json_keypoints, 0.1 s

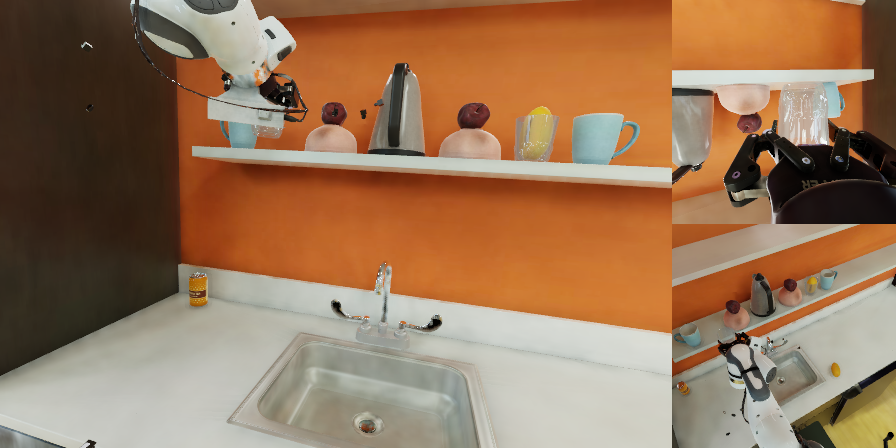R 615 8 710, 94 23 -24, -22 97 6, 79. Camera -90 -349 576, 95 25 -16, 27 -96 5
{"arm": {"points": [502.2, -19.3, 739.2, 626.2, -40.0, 707.1, 604.5, 56.0, 712.9]}}

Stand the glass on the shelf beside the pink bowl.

{"arm": {"points": [549.7, 2.5, 752.4, 669.9, -5.8, 725.3, 659.9, 51.6, 726.2]}}
